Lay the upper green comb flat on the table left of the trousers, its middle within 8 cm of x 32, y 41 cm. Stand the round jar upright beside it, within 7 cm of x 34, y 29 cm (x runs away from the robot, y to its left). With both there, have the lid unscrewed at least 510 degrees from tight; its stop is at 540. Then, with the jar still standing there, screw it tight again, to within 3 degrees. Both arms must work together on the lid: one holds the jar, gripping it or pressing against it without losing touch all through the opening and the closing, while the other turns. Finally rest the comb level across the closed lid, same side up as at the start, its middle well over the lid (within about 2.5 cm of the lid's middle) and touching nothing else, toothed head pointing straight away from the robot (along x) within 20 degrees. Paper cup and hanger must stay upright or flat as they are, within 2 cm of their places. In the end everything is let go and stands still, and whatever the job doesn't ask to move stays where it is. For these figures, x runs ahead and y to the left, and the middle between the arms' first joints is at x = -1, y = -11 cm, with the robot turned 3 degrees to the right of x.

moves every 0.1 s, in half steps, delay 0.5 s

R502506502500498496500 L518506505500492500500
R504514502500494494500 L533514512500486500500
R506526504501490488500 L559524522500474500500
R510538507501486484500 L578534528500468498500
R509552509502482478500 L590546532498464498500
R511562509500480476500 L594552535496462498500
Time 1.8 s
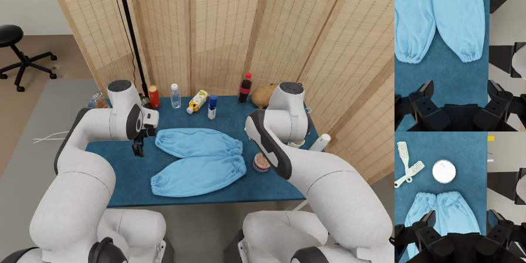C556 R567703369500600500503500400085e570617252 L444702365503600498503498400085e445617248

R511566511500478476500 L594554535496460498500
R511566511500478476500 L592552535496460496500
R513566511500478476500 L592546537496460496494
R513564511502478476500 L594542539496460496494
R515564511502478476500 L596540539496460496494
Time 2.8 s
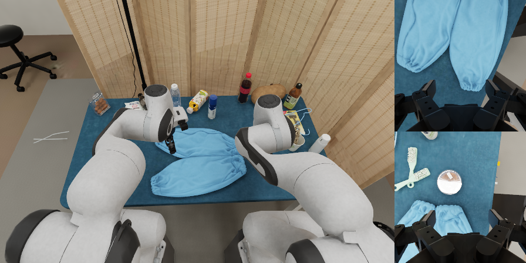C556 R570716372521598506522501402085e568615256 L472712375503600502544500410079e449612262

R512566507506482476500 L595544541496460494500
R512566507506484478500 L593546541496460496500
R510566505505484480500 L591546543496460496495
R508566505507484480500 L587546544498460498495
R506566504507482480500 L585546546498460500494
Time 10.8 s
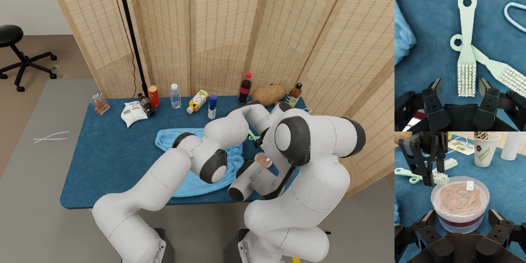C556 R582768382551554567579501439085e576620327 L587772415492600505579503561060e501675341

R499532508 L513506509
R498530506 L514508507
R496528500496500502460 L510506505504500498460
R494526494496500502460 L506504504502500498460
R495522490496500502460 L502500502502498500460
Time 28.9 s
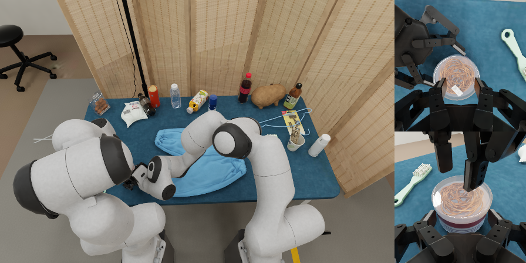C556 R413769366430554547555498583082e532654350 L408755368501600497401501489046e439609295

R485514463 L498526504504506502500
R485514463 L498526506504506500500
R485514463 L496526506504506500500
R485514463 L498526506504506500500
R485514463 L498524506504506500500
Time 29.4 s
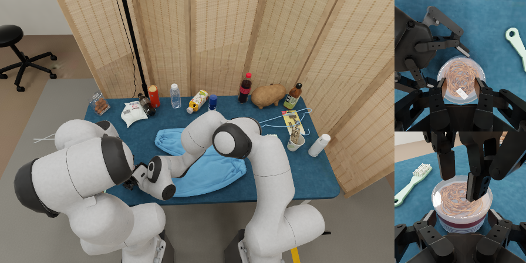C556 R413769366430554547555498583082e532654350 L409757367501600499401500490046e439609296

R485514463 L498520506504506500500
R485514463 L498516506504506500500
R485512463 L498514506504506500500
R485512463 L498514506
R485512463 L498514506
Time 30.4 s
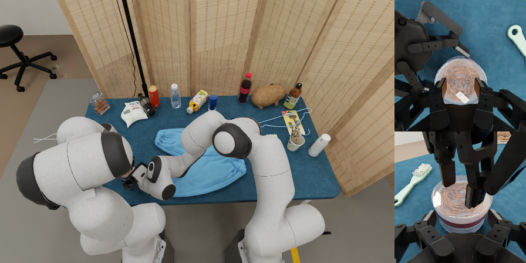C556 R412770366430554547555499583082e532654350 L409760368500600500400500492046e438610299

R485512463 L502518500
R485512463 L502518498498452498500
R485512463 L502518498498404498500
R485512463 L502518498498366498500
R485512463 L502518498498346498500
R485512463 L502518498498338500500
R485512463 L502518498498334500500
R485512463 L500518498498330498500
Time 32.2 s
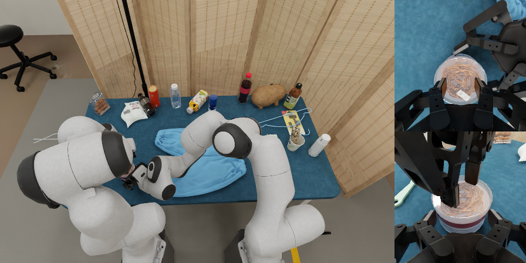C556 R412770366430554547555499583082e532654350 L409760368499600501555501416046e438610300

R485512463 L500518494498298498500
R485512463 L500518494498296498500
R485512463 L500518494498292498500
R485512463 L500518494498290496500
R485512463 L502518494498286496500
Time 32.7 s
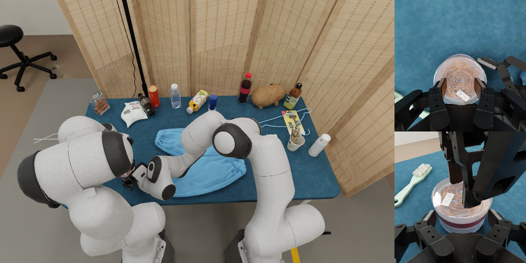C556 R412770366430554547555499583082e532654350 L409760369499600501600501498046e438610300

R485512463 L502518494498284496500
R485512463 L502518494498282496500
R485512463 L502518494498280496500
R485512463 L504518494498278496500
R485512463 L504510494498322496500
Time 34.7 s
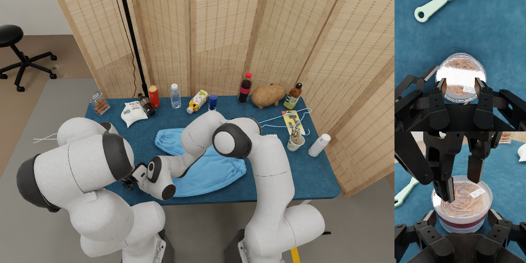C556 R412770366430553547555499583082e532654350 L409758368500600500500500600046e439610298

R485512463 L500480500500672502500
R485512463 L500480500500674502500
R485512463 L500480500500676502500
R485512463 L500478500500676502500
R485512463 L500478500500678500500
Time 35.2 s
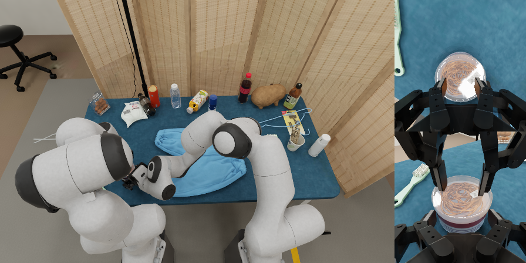C556 R412770366430553547555499583082e532654350 L409758368501600500583499556046e438610297

R485512463 L500478500500678500500
R485512463 L500478500500680500500
R485512463 L500480500500684500500
R485512463 L500480500500684500500
R485512463 L500480500500688500500
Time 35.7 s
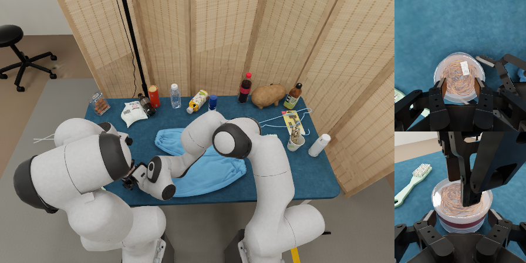C556 R412770366430553547555499583082e532654350 L409758368500600500591500460046e437610297

R485512463 L502480500500690500500
R487512463 L502478500500692500500
R485512463 L502486500500646500500
R485512463 L502494500500598500500
R485512463 L502494502500554500500
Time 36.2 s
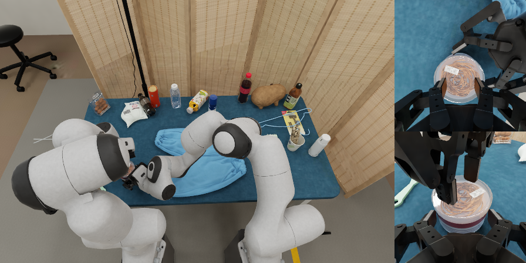C556 R412770366430553547555499583082e532654350 L409758368500600500516500401046e437610297

R485512463 L502498502500524500500
R487512463 L500502502500512500500
R485512463 L498506500500506500500
R485512463 L498510500
R485512463 L498512500
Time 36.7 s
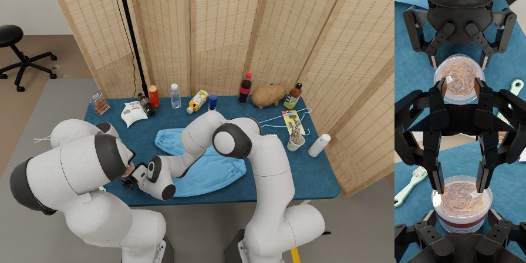C556 R412770366430553547555499583082e532654350 L409758368500600500442500419046e436610297

R485512463 L498514502
R485512463 L498516502
R485512463 L498516502
R487512463 L498512502
R485512463 L498512500
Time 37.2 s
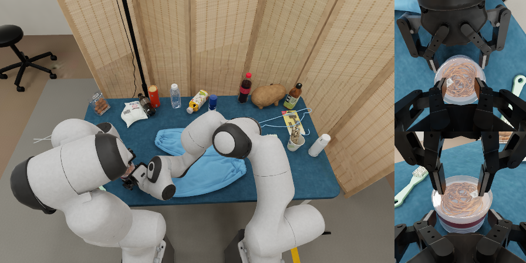C556 R412770366430553547555499583082e532654350 L410759368500600500438500422046e436610297

R487512463 L498512500
R485512463 L498512500
R485512463 L498512500
R487512463 L498512500
R485512463 L498512500
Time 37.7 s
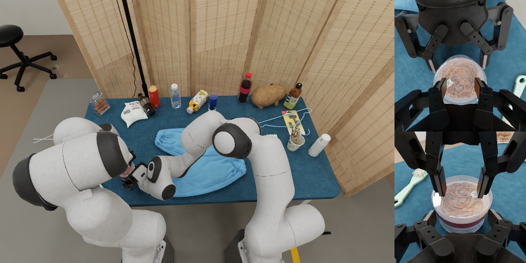C556 R412770366430553547555499583082e532654350 L409760368500600500438500422046e436610299

R487512463 L498512500
R485512463 L498514502
R487512463 L500518502
R485512463 L500518502500456500500
R485512463 L500518502500414500500
R487512463 L500518502498380502500
R487512463 L500518500498364502500
R487512463 L500518500498358500500
R487512463 L500518500498354500500
R487512463 L500518498498354500500
R487512463 L500518498498354500500
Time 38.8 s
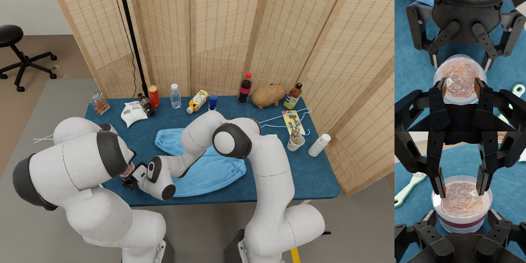C556 R412770366430553547555499583082e532654350 L409760368501600501466501406046e436610299

R487512463 L500518498498354500500
R487512463 L500518496498354500500
R487512463 L500518496496354500500
R487512463 L500518496496352500500
R487512463 L500518494496352500500
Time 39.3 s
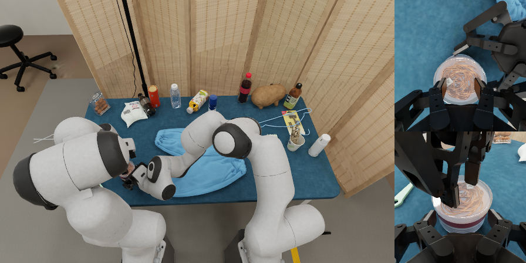C556 R412770366430553547555499583082e532654350 L409760368500600501555501416046e436610299

R487512463 L500518494496354500500
R487512463 L500518494496354498500
R487512463 L502518494496354498500
R487512463 L502518494496354498500
R485512463 L502518494496354498500
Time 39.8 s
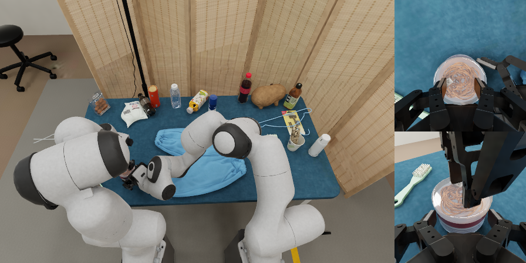C556 R412770366430553547555499583082e532654350 L409760369500600501600500496046e436610299

R487512463 L504518494496354498500
R487512463 L504518494496354498500
R485512463 L504518494496396498500
R485512463 L504518494496440498500
R487512463 L506518494496472500500
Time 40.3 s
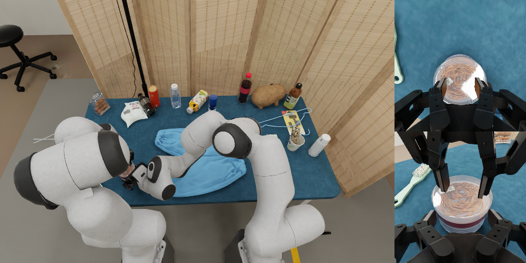C556 R412770366430553547555499583082e532654350 L409760369500600502562499578046e436610299

R485512463 L506518494496484500500
R485512463 L506518494496490500500
R485512463 L506518494496494500500
R485512463 L506518494496494500500
R485512463 L506518494496494500500
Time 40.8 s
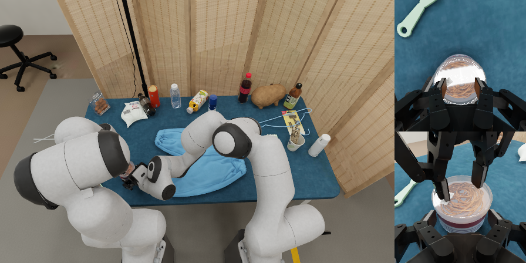C556 R412770366430553547555499583082e532654350 L409760369500600502507498600046e436610299

R485512463 L506518494496538500500
R485512463 L506518494496582500500
R485512463 L506518494496618502500
R485512463 L504518494496634502500
R485512463 L504518494496640502500
R487512463 L504518494496642502500
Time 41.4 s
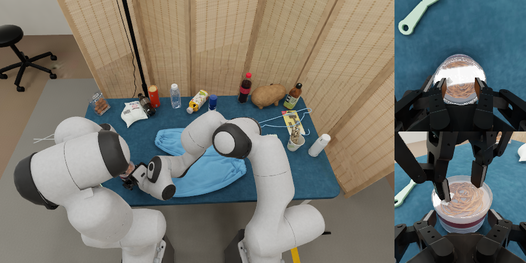C556 R412770366430553547555499583082e532654350 L409760369500600502509498600046e436610299

R487512463 L504518494496644502500
R485512463 L504518494496644502500
R487512463 L502518494496644502500
R487512463 L502518494496644502500
R487512463 L502518494496644502500
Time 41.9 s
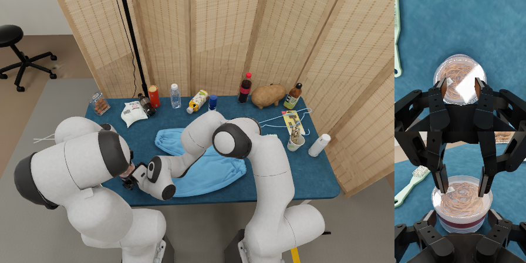C556 R412770366430553547555499583082e532654350 L409760369500600502581499559046e436610299

R487512463 L500518494496644502500
R487512463 L500518494496644502500
R487512463 L500518496498644502500
R487512463 L500518496498644502500
R487512463 L500518496498644502500
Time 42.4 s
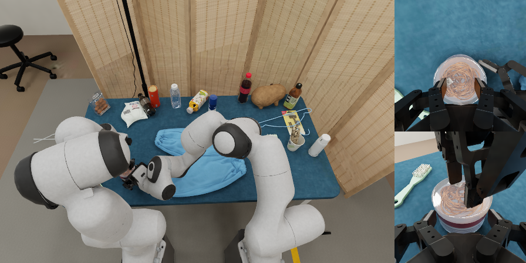C556 R412770366430553547556499583082e532654350 L409760369500600501595500468046e436610299

R487512463 L500518498498644502500
R487512463 L500518498498644502500
R487512463 L500516498498644502500
R487512463 L502516498498644502500
R487512463 L502516498498644502500
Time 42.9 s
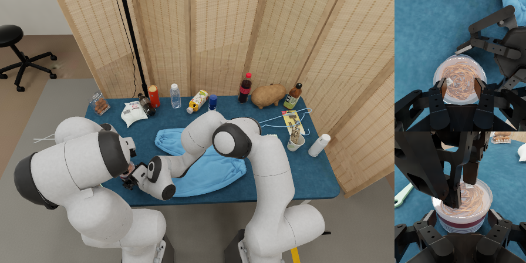C556 R412770366430553547556499583082e532654350 L409760368500600501528501404046e436610299

R487512463 L502516500498644502500
R487512463 L502516500498644502500
R487512463 L504516500498644502500
R487512463 L504508500498600502500
R487512463 L504500498498556502500
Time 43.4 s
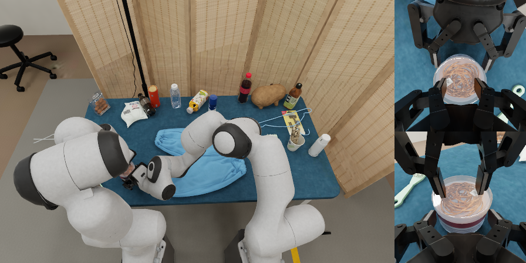C556 R412770366430553547556499583082e532654350 L409760368500600501437501422046e436610299

R487512463 L504484498498524502500
R487512463 L504468498498512502500
R487512463 L504466498498506500500
R487512463 L504466498
R487512463 L502470500500452498500
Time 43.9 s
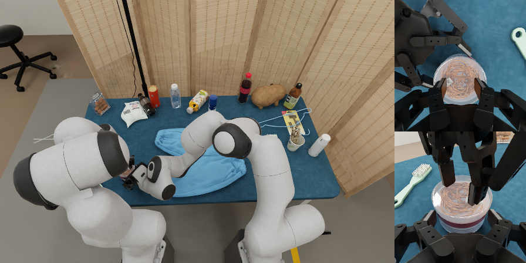C556 R412770366430553547556499583082e532654350 L409760368500600501401501488046e436610299

R487512463 L500474500500404498500
R487512463 L500478500500368500500
R487512463 L500480498498352500500
R487512463 L498480498500344500500
R487512463 L496480498500338498500
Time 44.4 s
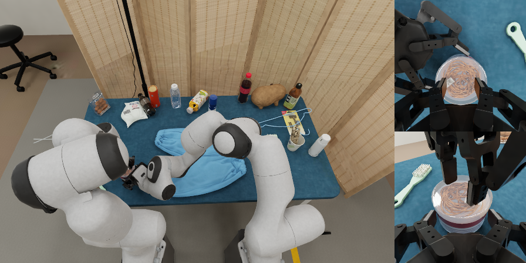C556 R412770366430553547556499583082e532654350 L409758368500600500401500488046e436610297

R487512463 L496482498500334498500
R487512463 L496482498500332498500
R487512463 L498482498500332498500
R487512463 L500482498500330498500
R487512463 L500482498500328498500
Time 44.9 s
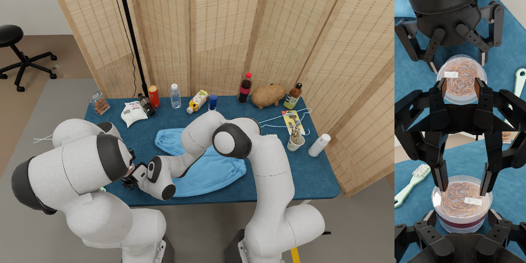C556 R412770366430553547556499583082e532654350 L410758368499600500446500416046e437610297

R487512463 L500482498500326498500
R487512463 L498482498500322498500
R487512463 L498482498500320498500
R487512463 L498482500502318498500
R487512463 L498482500502318498500
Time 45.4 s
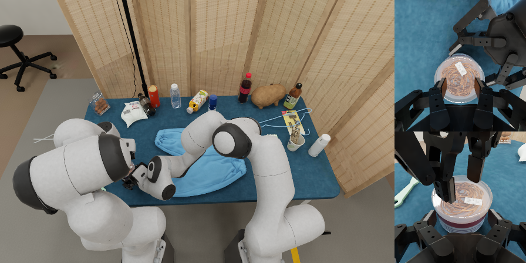C556 R412770366430553547556499583082e532654350 L410758368499600500541500409046e438610297

R487512463 L498482500502316498500
R487512463 L498482500500314498500
R487512463 L496484500500312498500
R487512463 L496484500500310498500
R487512463 L496484500500310498500
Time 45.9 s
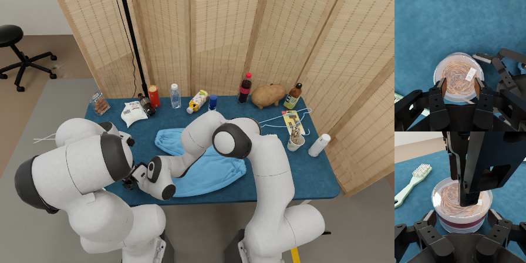C556 R412770366430553547556499583082e532654350 L410758368499600500599501485046e438610297

R487512463 L496484500500308498500
R487512463 L496484500500308498500
R487512463 L496484500500306498500
R487512463 L496484500500304498500
R487512463 L496484500500302500500
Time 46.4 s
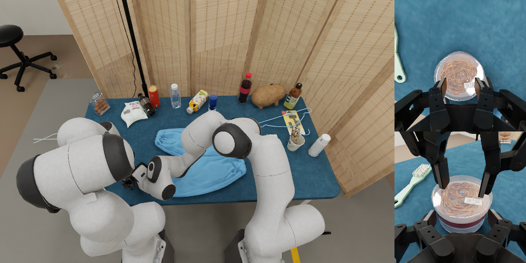C556 R412770366430553547556499583082e532654350 L410758368499600500565500576046e439610297

R487512463 L496492500500348500500
R487512463 L496498500500394500500
R487512463 L496498500500440498500
R487512463 L496502500500472498500
R487512463 L496506500500484498500
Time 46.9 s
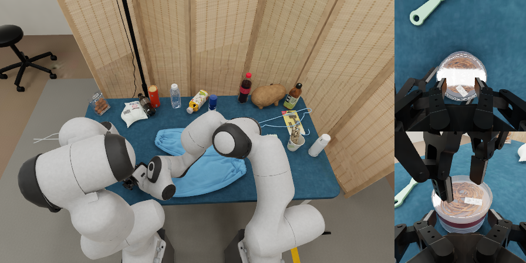C556 R412770366430553547556499583082e532654350 L410758368500600500471500596046e440610298

R487512463 L496510500500488500500
R487512463 L498512502500492500500
R487512463 L498514502500494500500
R487512463 L496514504502494500500
R487512463 L496514504502494500500
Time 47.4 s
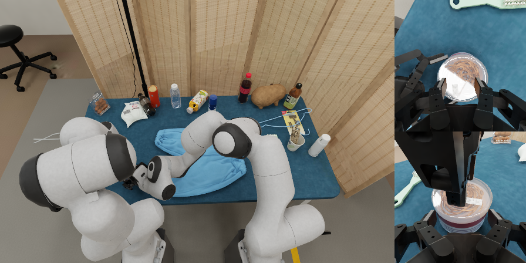C556 R412770366430553547556499583082e532654350 L410758368500600500434500575046e440610298

R487512463 L496514504502494500500
R487512463 L496512502
R487512463 L496512502
R487512463 L496512502
R487512463 L496512502
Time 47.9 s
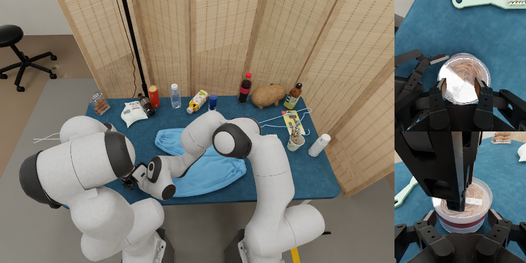C556 R412770366430553547556499583082e532654350 L410760368500600500433500575046e439610300

R487512463 L496512502
R487512463 L496512502
R487512463 L496512502
R487512463 L496512502
R487512463 L494516502
R487512463 L492518501
R487512463 L492518501500540500500
R487512463 L492518501500584500500
R487512463 L494518502500622500500
R487512463 L494518504500638500500
R487512461 L496518504500644500500
R487512461 L498518504500648500500
R487512461 L500518504500648500500
R487512461 L500518506500650500500
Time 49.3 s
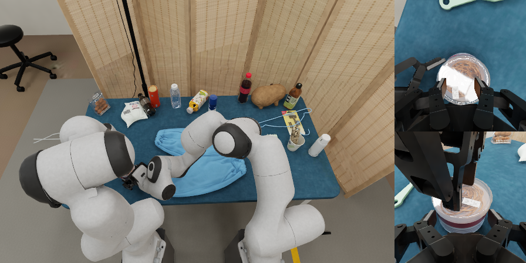C556 R412770366430553547556499583082e532654350 L409760368500600500461500592046e439610300

R487512461 L502518504500650500500
R487512461 L504518504500652500500
R487512461 L506518504498652500500
R487512461 L508518503498654500500
R487512461 L508518503498654500500
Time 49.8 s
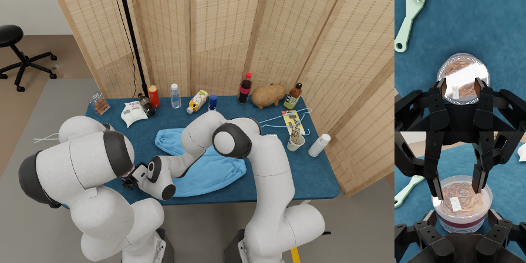C556 R412770366430553547556499583082e532654350 L408760368500600500553500585046e438610300

R487512461 L508518501498654500500
R487512461 L508518501496654502500
R487512461 L508518499496654502500
R487512461 L508518497496654502500
R487512461 L506518496496652500500
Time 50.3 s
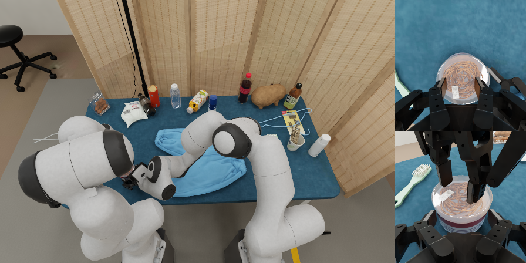C556 R412770366430553547556499583082e532654350 L408760368500600501600500504046e438610300

R487512461 L506518494494652500500
R487512461 L506518494494652500500
R487512461 L507516492494654500500
R487512461 L505516492494654500500
R487512461 L505518492494608500500
